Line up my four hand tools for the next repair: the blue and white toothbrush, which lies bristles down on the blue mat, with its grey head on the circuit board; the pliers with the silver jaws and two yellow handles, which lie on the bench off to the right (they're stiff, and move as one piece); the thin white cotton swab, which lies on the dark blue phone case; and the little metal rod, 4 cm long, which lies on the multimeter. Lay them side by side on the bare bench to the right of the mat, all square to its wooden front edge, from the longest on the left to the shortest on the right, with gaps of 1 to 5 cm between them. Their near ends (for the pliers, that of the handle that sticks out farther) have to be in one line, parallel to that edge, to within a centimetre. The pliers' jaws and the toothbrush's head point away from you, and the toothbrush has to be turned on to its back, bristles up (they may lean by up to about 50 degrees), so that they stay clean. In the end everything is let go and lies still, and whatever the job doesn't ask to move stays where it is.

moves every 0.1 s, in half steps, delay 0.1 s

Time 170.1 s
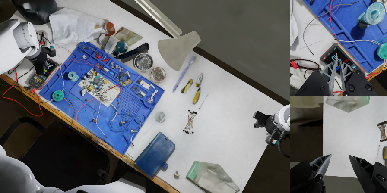C576 R603713269497600495415500553045e597598214 L393739338495600499524500403007e388631276

L501502502500500500492
L500500500
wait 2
L500478500
L500456500
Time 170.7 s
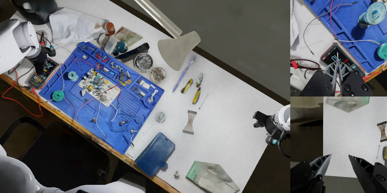C576 R603713269497600495415500553045e597598214 L393738338495600498523499403001e387630275

L513434496
L526422489
L536418488
L534418487
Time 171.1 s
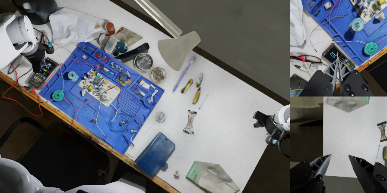C576 R603713269497600495415500553045e597598214 L396726336494600498524499403001e383625272

L521450493
L507480502
L501496502
hold
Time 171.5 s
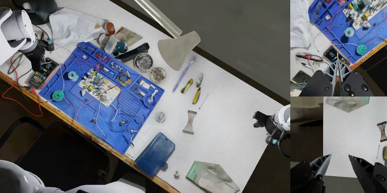C576 R603713269497600495415500553045e597598214 L400718335495600499523500403001e381622269

hold
L509500501500506500499e501500502
L537506496499522503499e508504510
L575514492497546505499e518508522
L614522482496568506499e528514533
L640524471496584506499e536518539
